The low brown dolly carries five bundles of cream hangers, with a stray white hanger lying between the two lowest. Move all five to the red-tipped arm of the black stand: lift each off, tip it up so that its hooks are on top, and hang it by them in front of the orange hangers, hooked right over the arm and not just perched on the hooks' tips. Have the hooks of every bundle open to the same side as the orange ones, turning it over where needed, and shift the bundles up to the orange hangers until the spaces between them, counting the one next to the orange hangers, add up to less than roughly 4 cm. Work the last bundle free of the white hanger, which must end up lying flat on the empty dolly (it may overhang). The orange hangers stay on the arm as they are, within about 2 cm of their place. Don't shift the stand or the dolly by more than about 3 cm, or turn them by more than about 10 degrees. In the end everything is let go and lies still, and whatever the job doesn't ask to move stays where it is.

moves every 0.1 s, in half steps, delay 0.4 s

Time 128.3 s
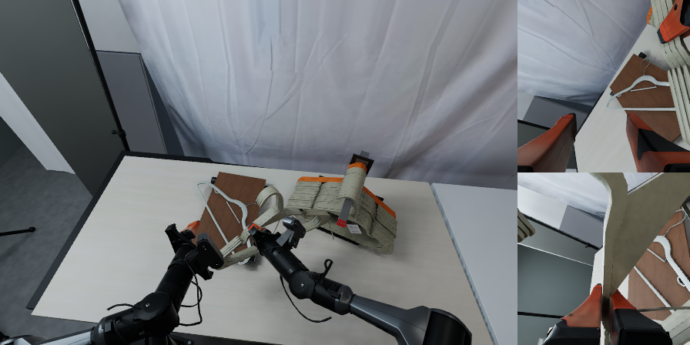C549 R501673346448527581547589501005 L466657336515536592550578462050

R585534487502534500496 L507484510
R588532490502534498496 L510490507500502496500
R590530492502534498496 L514494507
R586528493502532496496 L516496505
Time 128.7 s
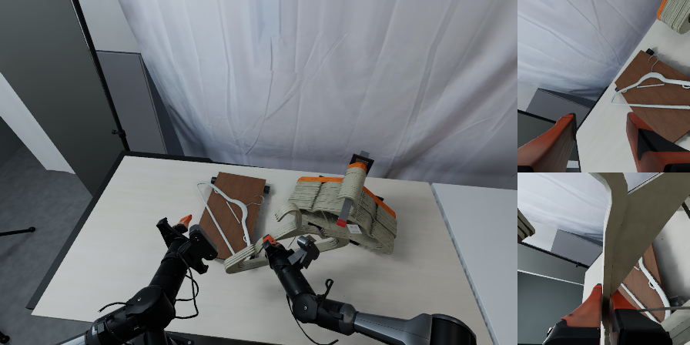C549 R513680342464526590546589493005 L462652337511536592553576464050

R562520496502524498496 L516496505
R552516497500520498496 L518498503
R548514497500516498496 L520500503500506498500
R546514497500516496496 L520500503
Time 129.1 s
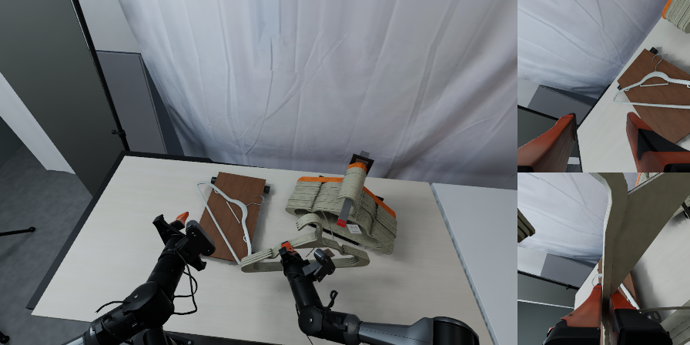C549 R528684340482526595544589485005 L461651338510537593554576464050

R542514497502514496496 L520500501
R534512498502512496496 L516498501
R530510498502510496496 L512498499
R526510498500508496496 L506500500
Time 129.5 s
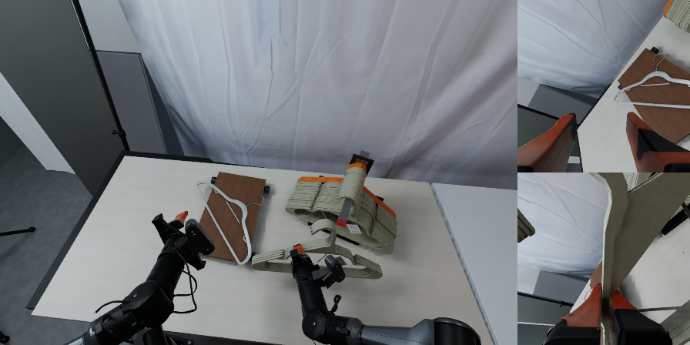C549 R535686339491526596541589480005 L461651338509537592554576464050

R524510498500506494496
R524510498500506494496
R526510498502508494496
R520508501502506496496
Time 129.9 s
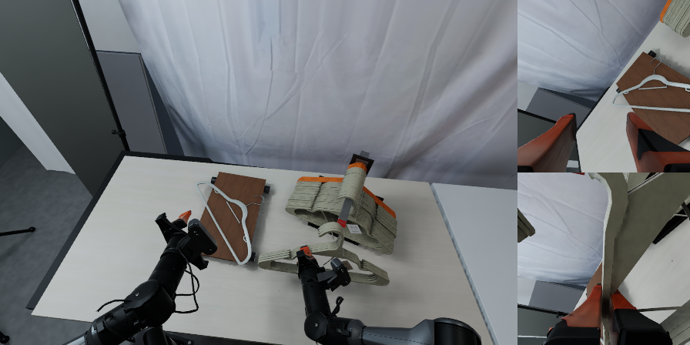C549 R539687339497526597540589478005 L463651338512537592554576463050

R516506501502504496496
R510506501
R508504499
R508504499
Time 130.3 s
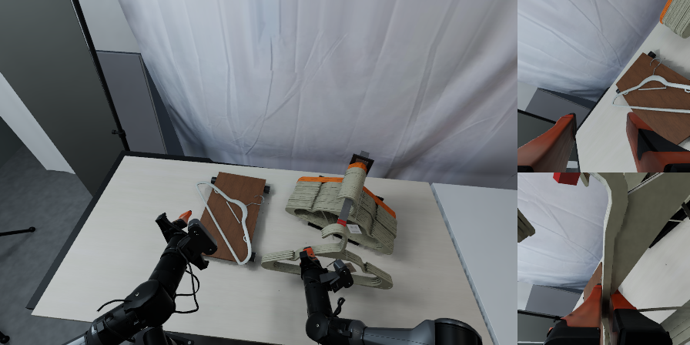C549 R542688338499526597540589476005 L463650338512536592554575463050

R508504499
R506504502
R504502502
hold
hold
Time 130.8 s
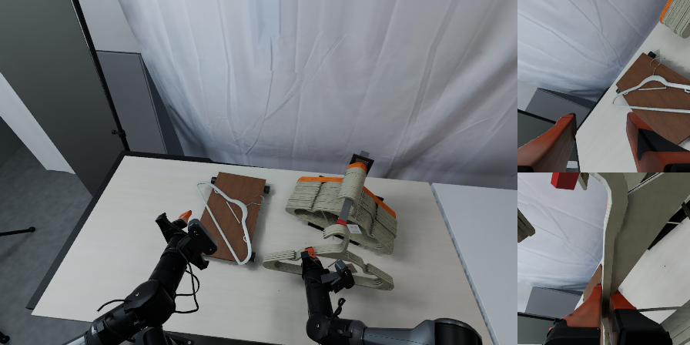C549 R543688338500526597540589476005 L463650338512536592554575463050

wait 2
R512500527508508497496
R524500557518516497496
R519498549516514499496
R518494555512514503496
R518490567510514503496
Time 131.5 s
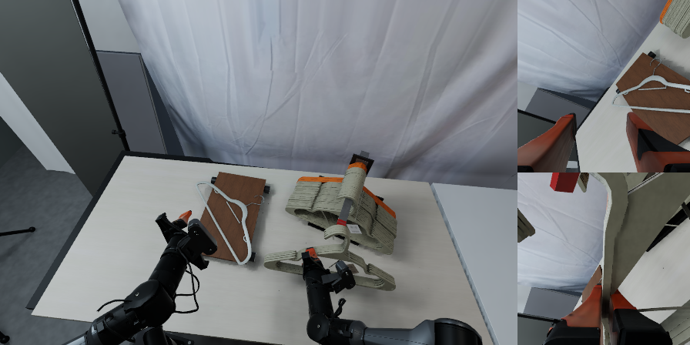C549 R544689339502525597541588476005 L463650338512536592554575463050

R520492569510514503496
R521504571508514503496
R523516573508514503496
R521518571506514504496
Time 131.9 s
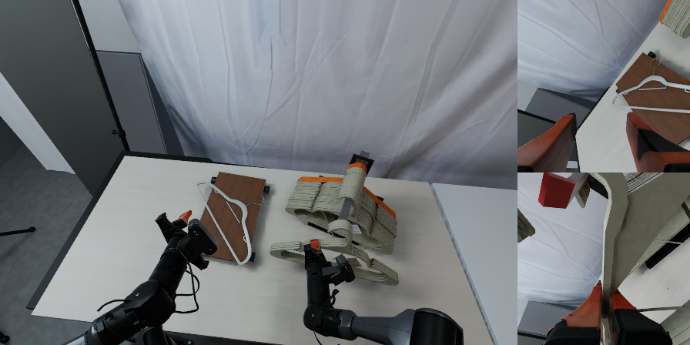C549 R549690348512518598542588478005 L463650338512536592554575463050

R520516567506508504496
R516512561508504503496
R513512553508500503496
R507508542506500504496
